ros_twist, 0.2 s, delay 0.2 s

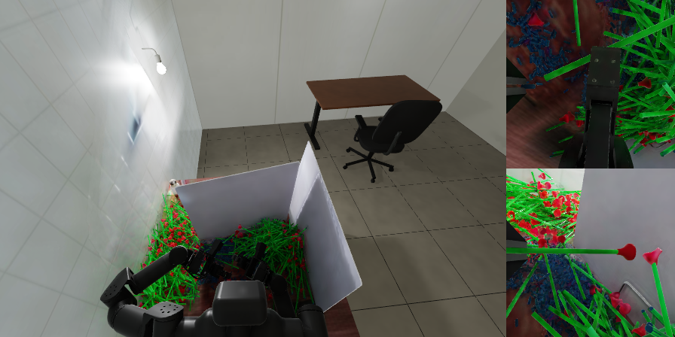R 363 73 186, 52 66 -54, -5 -62 -79, 6. L 272 102 185, -4 -60 -80, -46 -70 55, 3. Camera -60 -59 1338, 69 3 -73, 2 -100 -2

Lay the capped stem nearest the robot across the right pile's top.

right_twist: {linear: {x: -0.001, y: -0.001, z: -0.002}, angular: {x: 0.00, y: 0.00, z: 0.00}}
right_gripper: {position: 0.000}
left_twist: {linear: {x: 0.042, y: 0.012, z: 0.006}, angular: {x: 0.00, y: 0.04, z: -0.04}}
left_gripper: {position: 0.000}
